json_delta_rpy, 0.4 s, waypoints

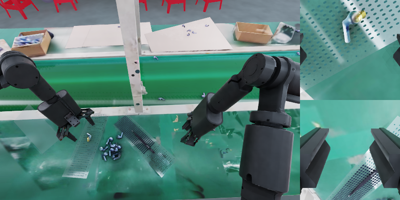R 527 -169 93, 5 19 -98, -98 21 -1, 39. L 556 239 39, -11 -16 -98, -77 63 -2, 76. Base. Camera 308 -44 613, 58 1 -81, 1 -100 -1

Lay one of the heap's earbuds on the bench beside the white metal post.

{"right": {"position": {"x": 0.1, "y": 0.1, "z": 0.0}, "rotation": {"roll": 0.0, "pitch": 0.0, "yaw": 0.1}, "grip": 0.52}, "left": {"position": {"x": -62.4, "y": -51.3, "z": -6.1}, "rotation": {"roll": 5.4, "pitch": -2.9, "yaw": -26.0}, "grip": 1.00}}
